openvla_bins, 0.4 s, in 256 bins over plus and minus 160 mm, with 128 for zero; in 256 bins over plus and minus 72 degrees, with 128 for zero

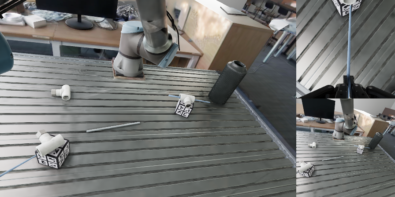R -362 186 332, -23 73 65, 74 56 -37, 5. Camera 519, 23 -73 -64

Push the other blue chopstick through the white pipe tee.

132 126 132 128 128 128 1
